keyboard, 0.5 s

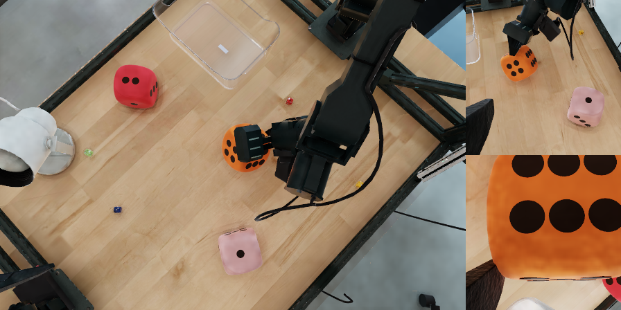R 44 610 130, -57 81 15, -81 -52 -27, 68. L -173 316 -108, 67 62 41, 52 0 -86, 80. Camera 705, 0 99 15, 100 0 0

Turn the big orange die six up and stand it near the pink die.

R> a7 f10 s27 k30 e20 l5 x11
